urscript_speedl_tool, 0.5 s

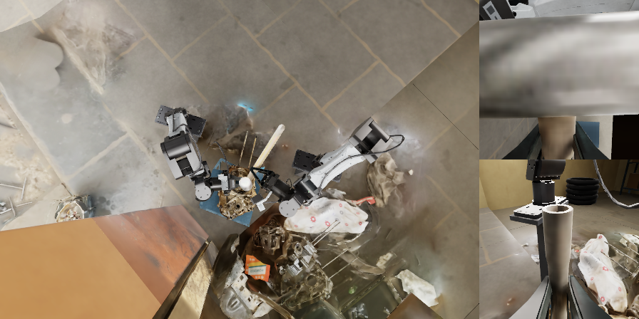R 20 1131 50, 99 10 9, 9 -2 -100, 15. L 50 988 80, -81 12 57, -7 -99 10, 22. Camera 1542, 0 99 12, 100 0 0

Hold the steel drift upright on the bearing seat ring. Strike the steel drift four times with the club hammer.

speedl(in_tool([-0.036, -0.001, 0.004, 0.01, -0.01, 0.01]), a=5) # right
rq_move(255) # right
speedl(in_tool([0.000, -0.016, 0.002, -0.01, 0.00, 0.01]), a=5) # left
rq_move(255) # left
